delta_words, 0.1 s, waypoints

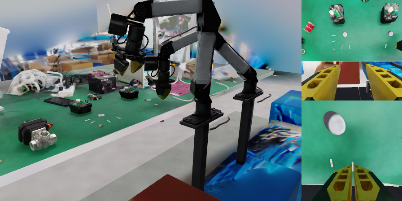R 63 379 1243, -2 100 -1, 69 2 73, 2. L -94 198 1000, -25 93 26, 68 -2 74, 57. Camera 407, 0 30 95, 100 0 0

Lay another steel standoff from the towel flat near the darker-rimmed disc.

R right 3 down 8 near 1 tipaway 1 ccw 7 tipright 1 close 2 L right 0 tipnear 1 close 1
